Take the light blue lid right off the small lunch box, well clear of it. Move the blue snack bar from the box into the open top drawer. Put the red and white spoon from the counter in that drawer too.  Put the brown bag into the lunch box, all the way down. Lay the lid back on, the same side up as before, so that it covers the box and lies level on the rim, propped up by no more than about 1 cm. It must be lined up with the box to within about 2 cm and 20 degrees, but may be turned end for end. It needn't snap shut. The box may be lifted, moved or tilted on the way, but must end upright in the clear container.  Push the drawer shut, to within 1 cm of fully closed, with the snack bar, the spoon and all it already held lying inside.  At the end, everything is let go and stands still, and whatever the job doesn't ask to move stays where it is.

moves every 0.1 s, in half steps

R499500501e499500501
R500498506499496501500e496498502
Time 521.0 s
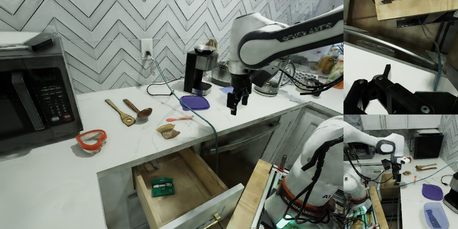C532 R574585400521598499429515431087e631492307

R499496513499492501500e490496505
R499494523497488503500e482492508
R501492535496482504500e474490512
R500488548495478506500e464486516
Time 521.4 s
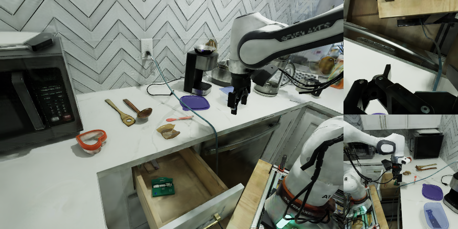C532 R575585402521598500433514427087e630491307

R501486557491474508500e456482522
R500484564491470508500e449480530
R499484571491466510500e445480534
R500486578491464510500e443480540
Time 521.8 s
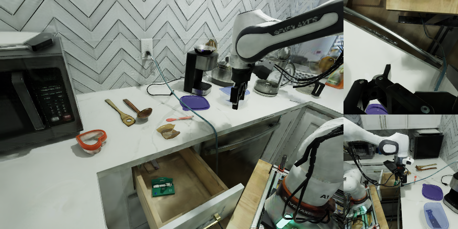C532 R576583410517599499445509417087e624489310

R502486585491460510500e442480545
R505486590494458510500e442480550
R509488596494456510500e442482556
R514488598495454512500e444484560
